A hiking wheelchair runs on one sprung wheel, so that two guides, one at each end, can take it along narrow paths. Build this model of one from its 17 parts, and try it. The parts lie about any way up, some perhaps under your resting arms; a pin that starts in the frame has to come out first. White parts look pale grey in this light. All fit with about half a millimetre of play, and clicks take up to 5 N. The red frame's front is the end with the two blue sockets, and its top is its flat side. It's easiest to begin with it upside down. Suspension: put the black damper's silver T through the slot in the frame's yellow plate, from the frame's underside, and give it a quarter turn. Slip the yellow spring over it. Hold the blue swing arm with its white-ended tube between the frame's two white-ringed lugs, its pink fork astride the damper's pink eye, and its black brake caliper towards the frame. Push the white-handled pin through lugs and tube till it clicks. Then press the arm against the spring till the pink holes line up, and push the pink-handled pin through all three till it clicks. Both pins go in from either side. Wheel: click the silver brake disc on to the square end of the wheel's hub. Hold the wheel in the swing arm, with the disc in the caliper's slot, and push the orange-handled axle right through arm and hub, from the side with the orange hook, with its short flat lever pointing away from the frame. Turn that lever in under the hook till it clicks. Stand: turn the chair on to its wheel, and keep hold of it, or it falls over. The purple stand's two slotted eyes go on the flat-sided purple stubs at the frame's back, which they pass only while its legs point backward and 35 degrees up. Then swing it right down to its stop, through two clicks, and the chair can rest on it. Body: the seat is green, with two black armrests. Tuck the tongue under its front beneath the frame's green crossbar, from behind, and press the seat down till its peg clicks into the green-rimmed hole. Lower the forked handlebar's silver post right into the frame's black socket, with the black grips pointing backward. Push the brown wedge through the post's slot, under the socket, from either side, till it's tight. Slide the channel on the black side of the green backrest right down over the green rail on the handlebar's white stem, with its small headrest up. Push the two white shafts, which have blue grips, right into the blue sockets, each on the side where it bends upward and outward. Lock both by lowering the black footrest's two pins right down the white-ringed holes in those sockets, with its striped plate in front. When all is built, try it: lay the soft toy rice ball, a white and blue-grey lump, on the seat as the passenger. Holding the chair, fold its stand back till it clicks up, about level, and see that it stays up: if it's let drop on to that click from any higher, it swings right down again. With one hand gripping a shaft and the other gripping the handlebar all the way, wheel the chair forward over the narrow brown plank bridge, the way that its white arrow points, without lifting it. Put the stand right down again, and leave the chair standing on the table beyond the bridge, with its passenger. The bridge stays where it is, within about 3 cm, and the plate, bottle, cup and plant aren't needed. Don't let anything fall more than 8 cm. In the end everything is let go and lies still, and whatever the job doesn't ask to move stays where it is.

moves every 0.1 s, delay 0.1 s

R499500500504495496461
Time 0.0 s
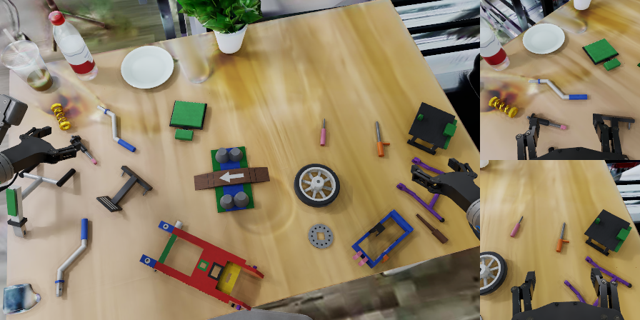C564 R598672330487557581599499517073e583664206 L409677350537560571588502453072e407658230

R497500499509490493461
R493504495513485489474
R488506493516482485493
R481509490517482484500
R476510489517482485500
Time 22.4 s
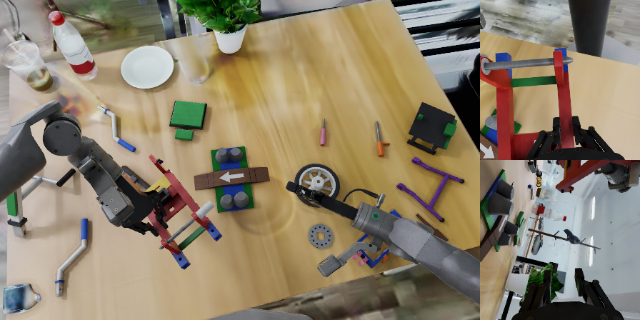C564 R525686323409502542482408466031e616634240 L463689300553571453423518439016e390610268

R482498484520480487500 L500516498506512507490e511488518
R478498479520480487500 L497517498506512509490
R474498473520479487500 L499518498505513509490
R471497471521479487500 L500519499504513509490
R469497469521479487500 L500520499503512509490e519494522
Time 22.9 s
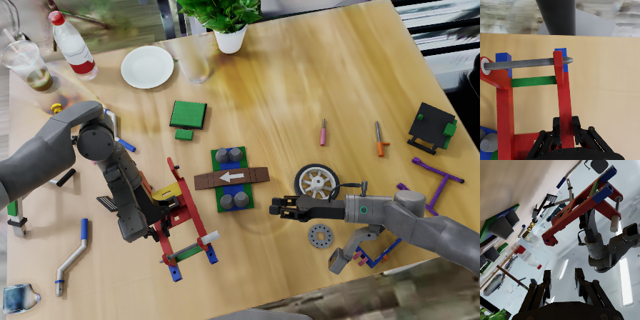C564 R515688312403520510479432429031e615629248 L462698299530582452409511461016e396608275

R468497467521478487500 L500521499502511510490e522492523
R470496468520478488500 L498520500502508508490
R471497470520479487500 L499521501501504504490
R474497473521479487500 L499519500
R477496475520477487500 L500517499e510497509
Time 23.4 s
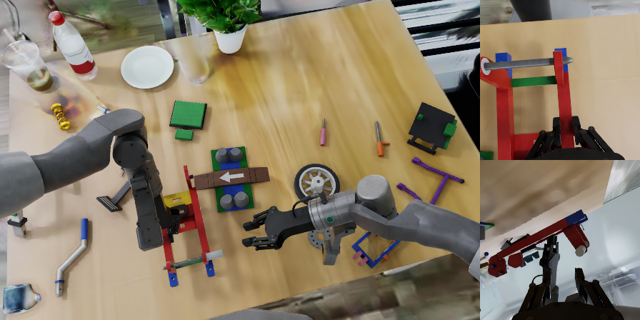C564 R502689297413548486497467406031e612623256 L462708299513587452403500475016e404607283

R484497483518480488500 L499510499e509490509
R488496489517483490500 L497502501
R493497493512487493500 L499500502
R495497496508490495500
R498499498504495497500 Le504493504
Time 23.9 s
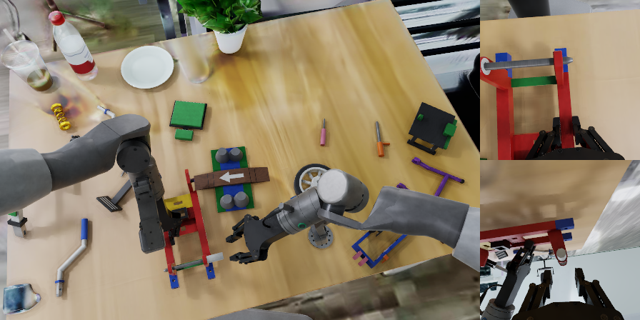C564 R496689291431569479522492403031e607616266 L461711299512587452403500475016e407606286

R497497498e497491505 Le504493503
R498499498e498493504 L498499501
R499499498
R498499498
R498498499
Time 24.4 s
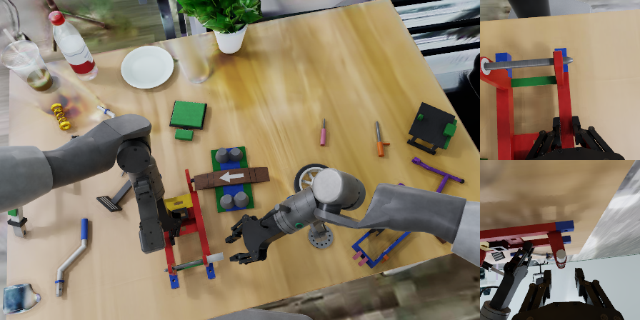C564 R496689290433571478524493403031e606614268 L461711299512587452403500475016e408604286

R498498499
R498498499
R498499499
R498499499
R498499499
R498499499
R498499499
R499499499
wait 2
R500504499 L500506500
R499508499 L500510500
R499509499 L499509498
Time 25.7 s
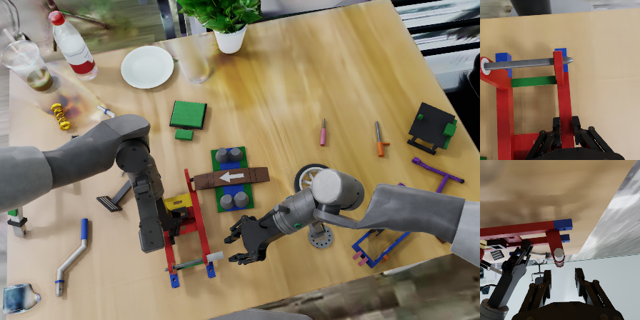C564 R495690290432570478525494403031e605614268 L461713299513587452403501474016e408604286

R500507500e496492506 L500508498
R500507500e495489507 L500508499e506499504
R501507501 L500507499e506499505
R500506501 L499506500
R500504501 L500504500
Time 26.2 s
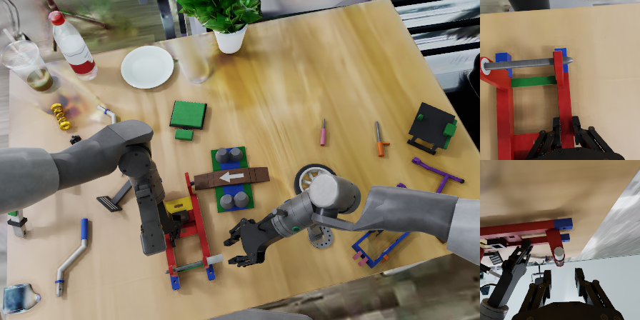C564 R495693290432570478525494403031e604612270 L461716299513587452403500474016e410606288

R500505500 L499505499
R500505499e496493505 L499505499
R500504499e496493505 L500504499
R502502502 L500502499
hold
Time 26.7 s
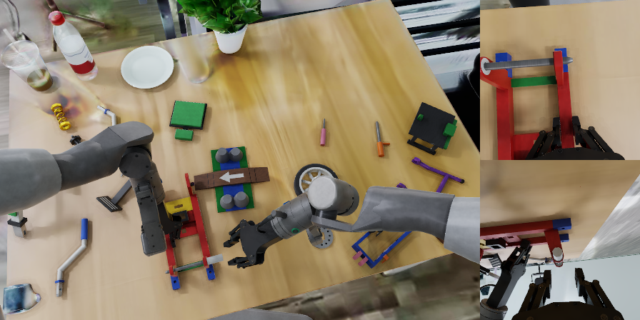C564 R495695290432570478525494403031e602611271 L461718299513587452403500474016e411606288

hold
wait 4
R493507498501500500500
R487513496
R488514494501499500500
R491512496
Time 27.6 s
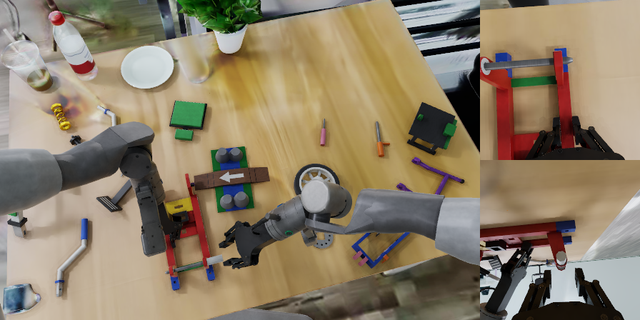C564 R492698290432571479525495403031e600612272 L461718299513587452403500475016e411607288

R492509497e490498506
R493508497501500501500e491496506
R496507500
R497506499
R495505499
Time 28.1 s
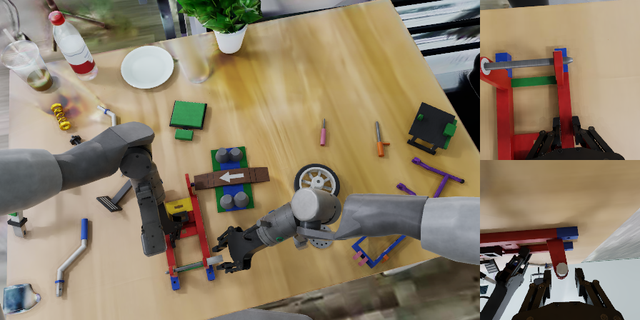C564 R488702289432571480526497403031e596613275 L461718299513587452403500475016e411607288

R496505498
R496504499e494496504
R497504499e494495505
R499502500501500500468
R500501501501500500468
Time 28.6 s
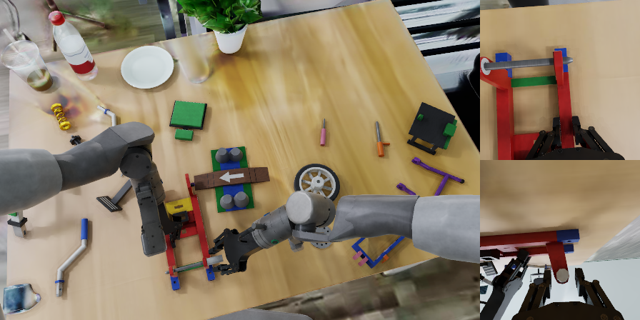C564 R486704288432571480526497403025e594613276 L461718299513587452403500475016e411607288

R500500500500500500481
R500500500500500500487
R500500500500500500487
R500500500500500500487
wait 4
R501500500
R503500500
R504500501
R506500501
